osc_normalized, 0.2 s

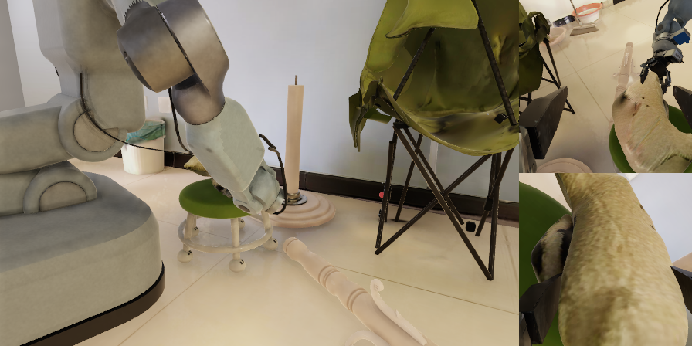R 277 -181 288, 50 85 -18, 57 -16 81, 84. L 366 100 583, -2 -96 -29, -97 8 -21, 84. Camera -324 -976 591, 62 72 -29, 76 -65 1

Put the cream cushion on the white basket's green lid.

[-0.002, 0.001, -0.026, 0.004, 0.002, -0.004, 0.12, 0.000, 0.000, 0.000, 0.000, 0.000, 0.000, -0.65]
